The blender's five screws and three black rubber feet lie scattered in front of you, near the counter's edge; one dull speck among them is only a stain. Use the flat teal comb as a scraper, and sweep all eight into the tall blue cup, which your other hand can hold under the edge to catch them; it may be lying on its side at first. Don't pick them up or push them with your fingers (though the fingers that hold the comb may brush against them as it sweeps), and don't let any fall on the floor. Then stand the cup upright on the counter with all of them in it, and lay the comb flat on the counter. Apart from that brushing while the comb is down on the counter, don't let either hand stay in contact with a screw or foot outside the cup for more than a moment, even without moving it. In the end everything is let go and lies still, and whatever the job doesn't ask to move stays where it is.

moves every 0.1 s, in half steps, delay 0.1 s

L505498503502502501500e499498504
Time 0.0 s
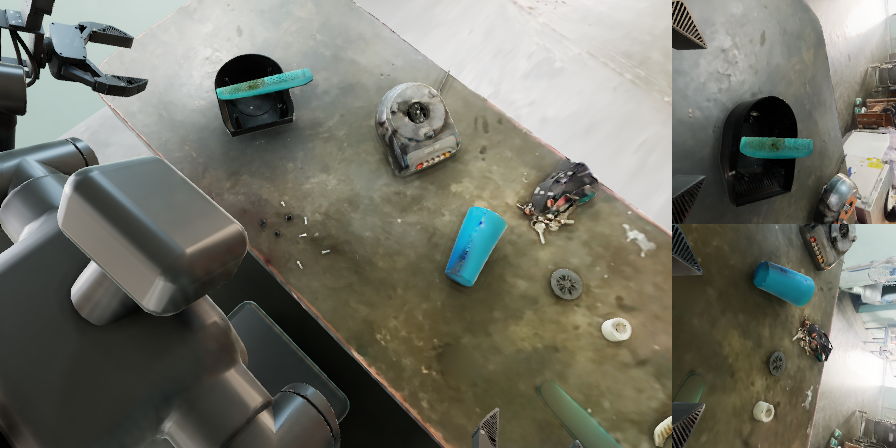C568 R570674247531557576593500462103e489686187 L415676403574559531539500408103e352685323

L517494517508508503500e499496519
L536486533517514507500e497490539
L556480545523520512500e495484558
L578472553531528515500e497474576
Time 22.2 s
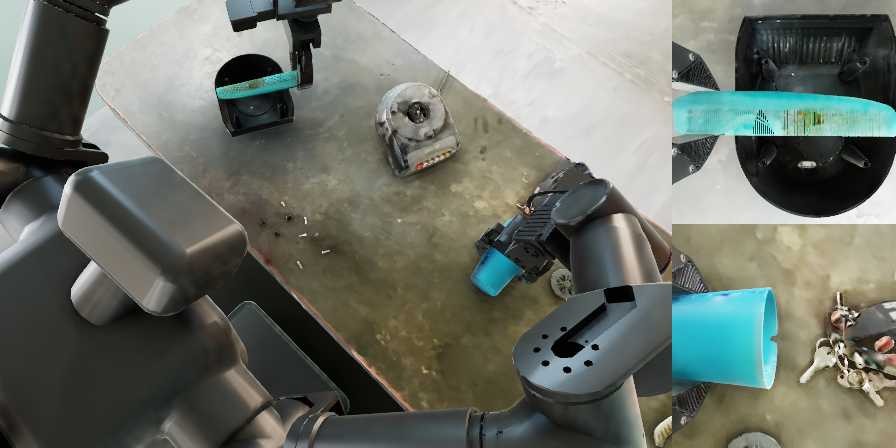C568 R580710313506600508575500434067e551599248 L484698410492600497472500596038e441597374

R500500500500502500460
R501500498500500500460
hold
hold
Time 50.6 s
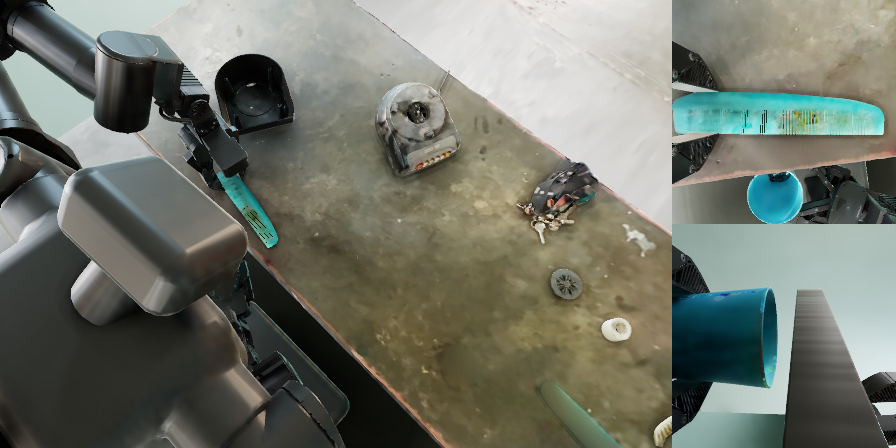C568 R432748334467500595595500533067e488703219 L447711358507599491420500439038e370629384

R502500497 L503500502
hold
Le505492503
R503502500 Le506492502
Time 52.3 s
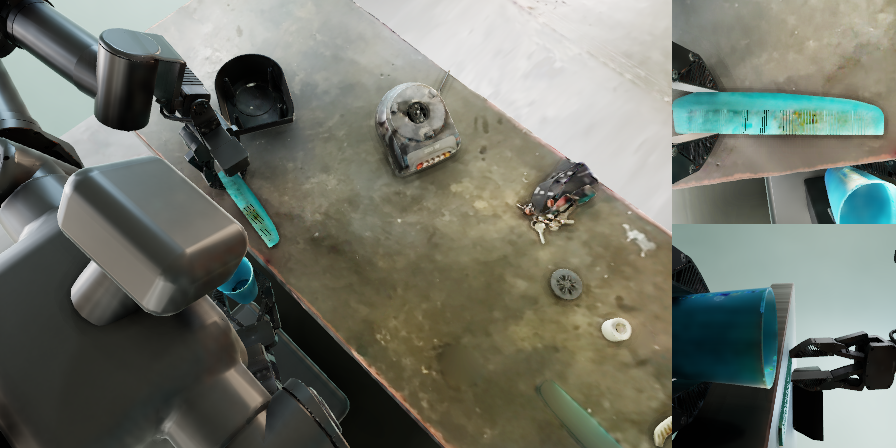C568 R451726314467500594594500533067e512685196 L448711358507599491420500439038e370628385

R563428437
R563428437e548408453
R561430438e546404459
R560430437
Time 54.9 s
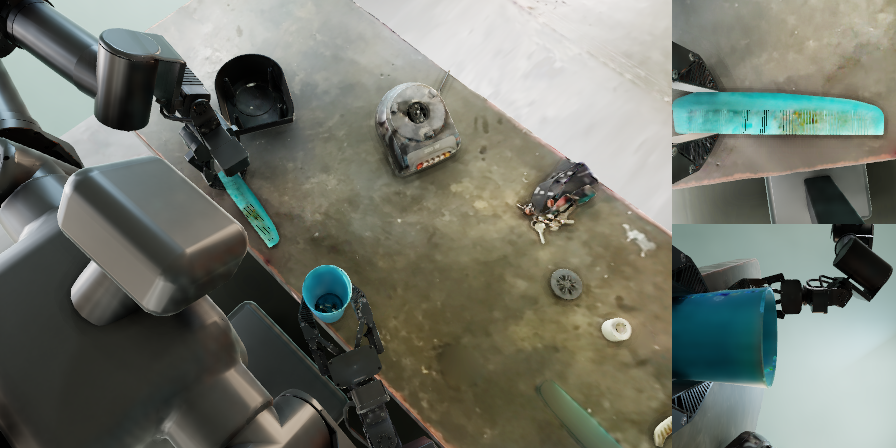C568 R497692299465498594594500535067e534642182 L448711358507599491420500439038e370628385

R537502510e488502489
R530500507498502499490e490500490
R519500504e493498493
R507502500e495500497
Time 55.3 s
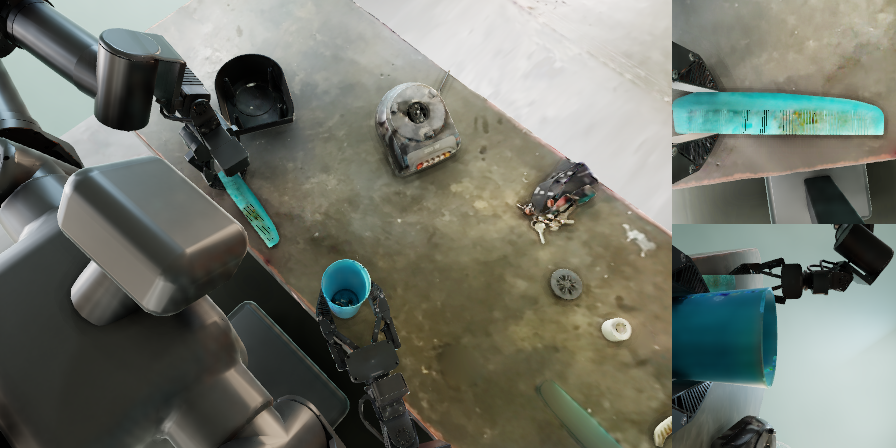C568 R503692301466499594594500534067e532643180 L448711358507599491420500439038e370628385

hold
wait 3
R501504498
R501504498
R502506501
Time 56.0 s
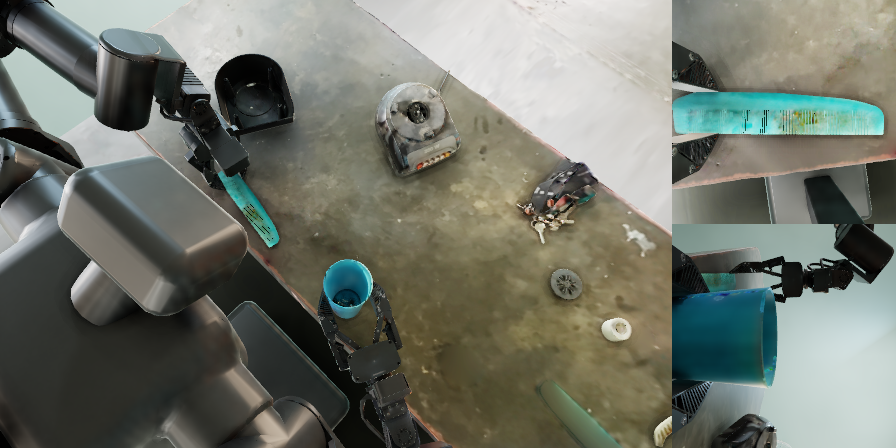C568 R504692301467499594594500533067e531643180 L448711358507599491420500439038e370628385

R500506500
R503504500
R502506501
R500506500
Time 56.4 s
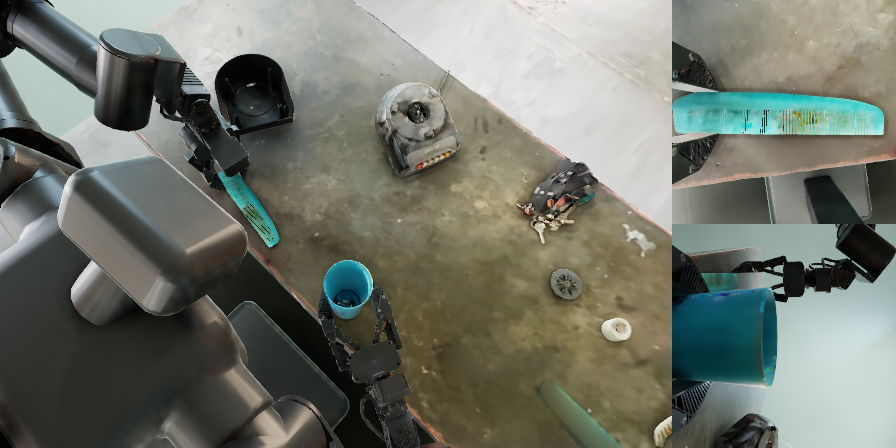C568 R504693301466499594594500534067e529645179 L448711358507599491420500439038e370628385

R503504500
R500504500
R500506500
R500506500
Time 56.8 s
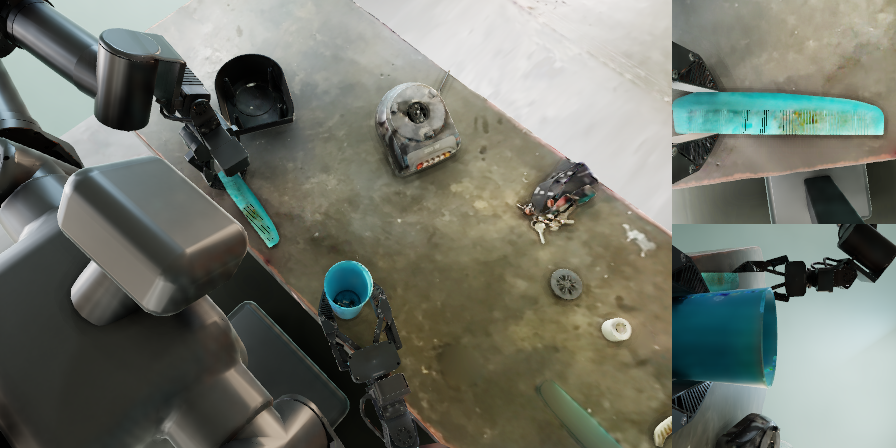C568 R504694301467499594594500533067e528646178 L448711358507599491420500439038e370628385

R500506500
R500506500
R500506500
R501508498
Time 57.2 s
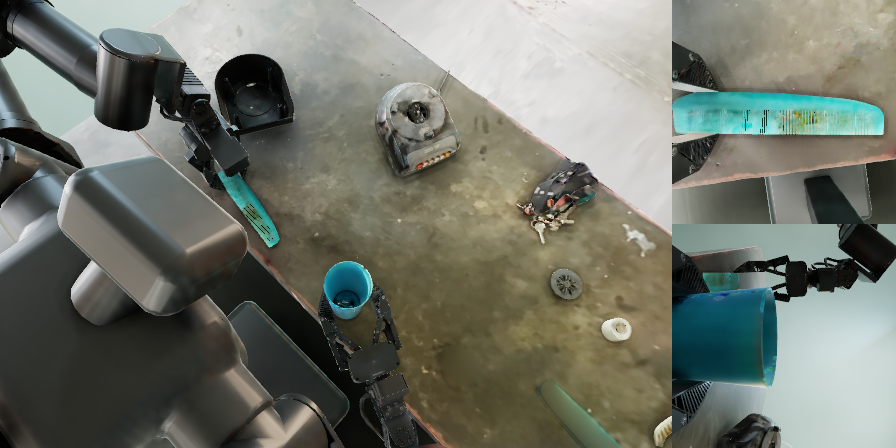C568 R504694301467499594594500533067e527648178 L448711358507599491420500439038e370628385

R501510498
R500500500
R500500500500500500490
hold
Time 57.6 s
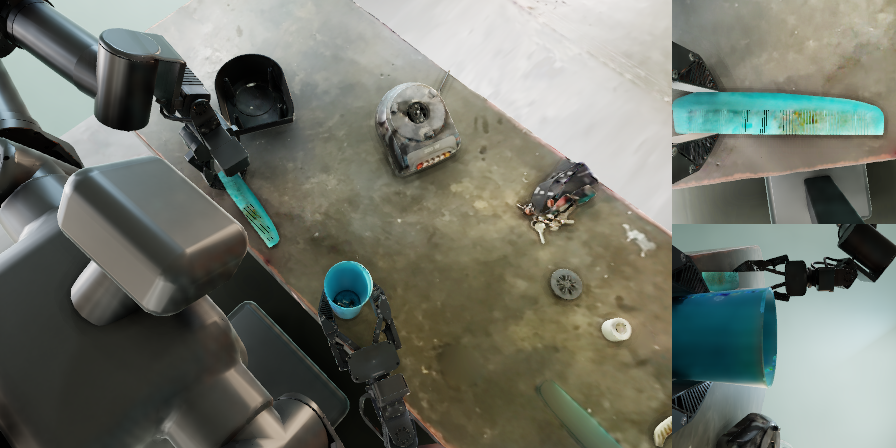C568 R504694301467499594594500533067e526648178 L448711358507599491420500439038e370628385

hold
hold
hold
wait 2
R500502500500500500537 L500500500500498500525
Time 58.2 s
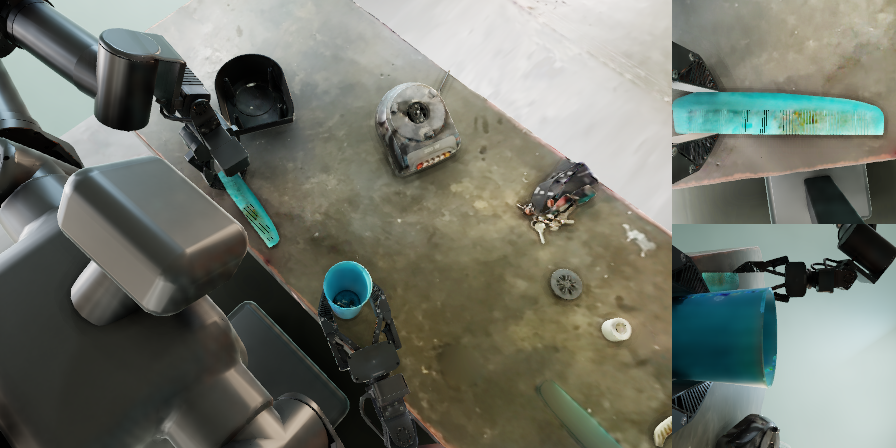C568 R504694301466498594594500534067e526649177 L448711358507599491420500439038e370628385

R500502500500500500537 L500500500500498500525
R500500500500500500533 L502500501500500500521
R500498500500500500518 L500500500500500500509
R500498500500500500505
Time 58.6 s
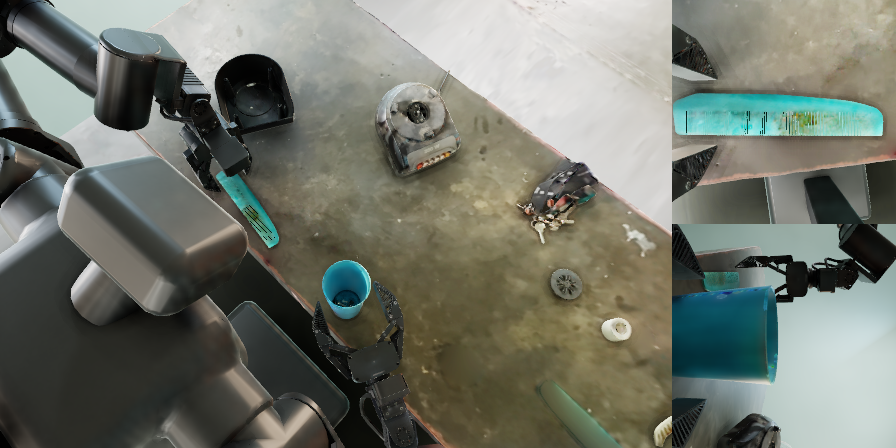C568 R504695301467499594594500533101e526648178 L448711358507599491421500439060e370628385

hold
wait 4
R514480470500502497500 L498466503
R512470467500500500500 L498466503
R496464448496492502500e634386640 L505448511
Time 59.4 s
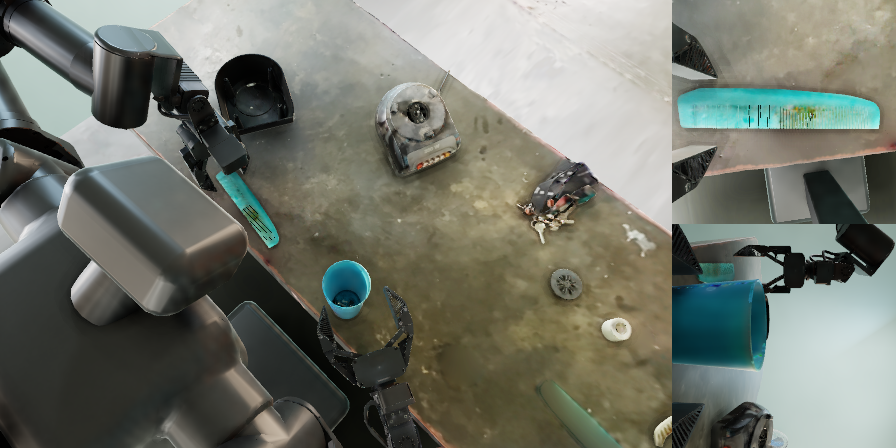C568 R507691299469497595595499531104e533641182 L447708358506599490421499439061e369627384

R509448425496494502500e593380621 L497428508
R529436408494494498500e545376579 L501412516
R524468446493498495500 L505446513
R510494485 L507482510
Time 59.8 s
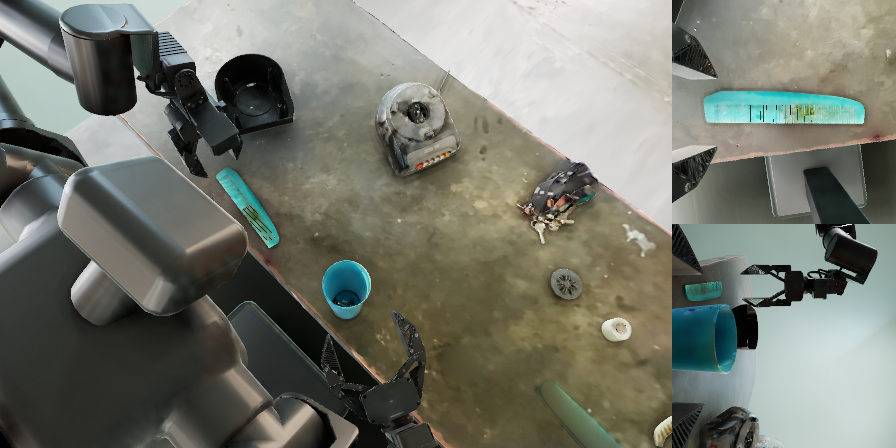C568 R509680285466497594594501534104e549622201 L446695359506599490421499439061e367625383

hold
hold
hold
hold
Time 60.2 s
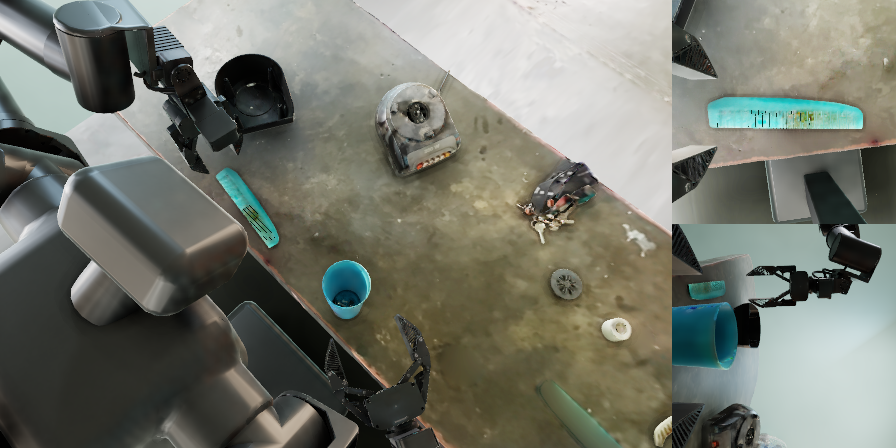C568 R510679284467498594594500533104e549619201 L447694360507599491421500439061e366624382

hold
hold
hold
hold
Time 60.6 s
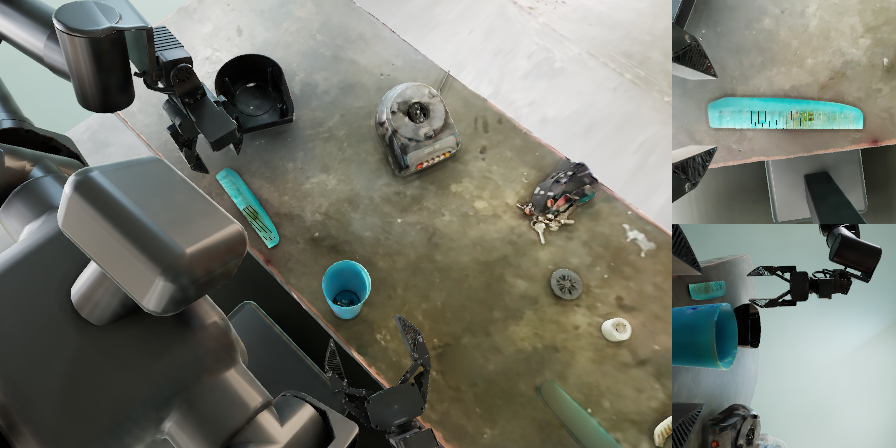C568 R510679284466498594594500534104e549619201 L447694360507599491421500439061e366624382

hold
hold
hold
hold
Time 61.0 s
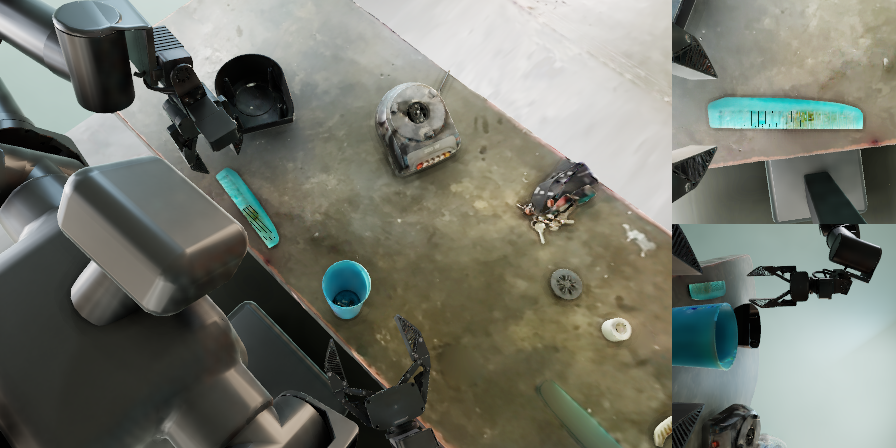C568 R510679284466498594594500534104e549619201 L447694360507599491421500439061e366624382

hold
hold
hold
hold
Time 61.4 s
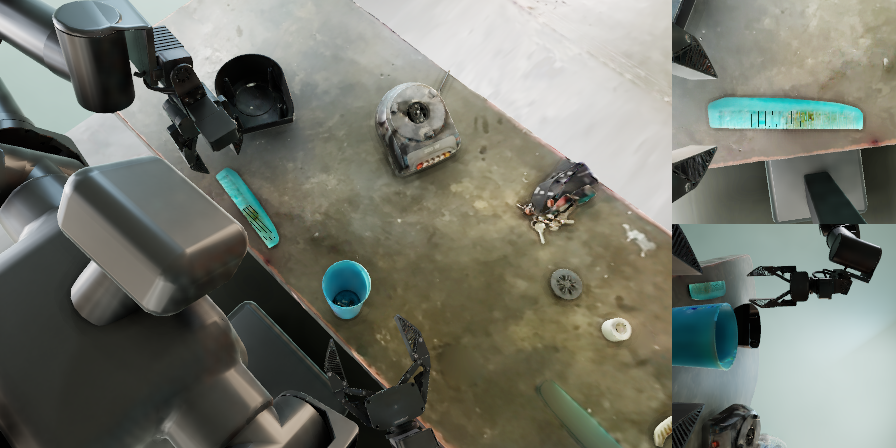C568 R510679284466498594594500534104e549619201 L447694360507599491421500439061e366624382

done
